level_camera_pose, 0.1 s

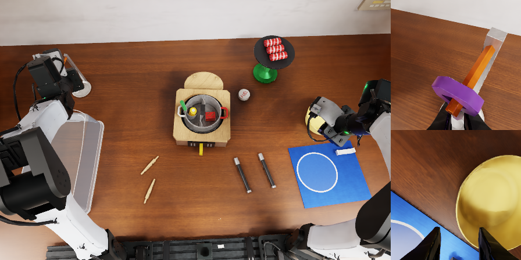R 396 704 282, -6 95 31, 65 -20 74, 33. L -420 681 459, -31 56 77, 93 1 37, 11. Camera 796, 0 93 36, 100 0 0
R599676321494595531565480574033 L395670365469556577593501537011

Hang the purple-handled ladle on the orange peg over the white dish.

R599676321494595531565480573034 L396671366471557577594501534000
